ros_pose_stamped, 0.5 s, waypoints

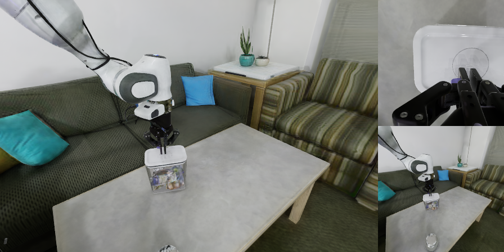R 663 161 188, -2 3 -100, 81 -59 -3, 10. Camera 308 -325 616, 63 61 -48, 68 -73 -2
pose: {position: {x: 0.6626, y: 0.1608, z: 0.1878}, orientation: {x: -0.890, y: -0.455, z: 0.003, w: 0.016}}
gripper: {position: 0.0104}

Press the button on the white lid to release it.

pose: {position: {x: 0.6731, y: 0.1612, z: 0.1609}, orientation: {x: -0.891, y: -0.455, z: -0.004, w: 0.008}}
gripper: {position: 0.0098}
